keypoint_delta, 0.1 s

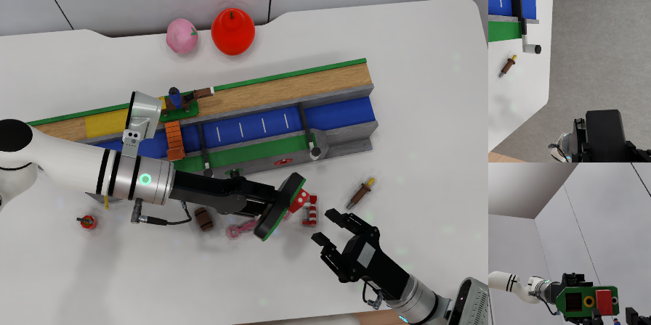R 115 690 86, -75 -32 58, 51 27 82, 35. L 38 660 114, 95 26 -15, 28 -95 13, 44. Camera 932, 0 97 25, 100 0 0

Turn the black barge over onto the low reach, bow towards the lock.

R486493510503503507500501499 L500500500488541495513457506
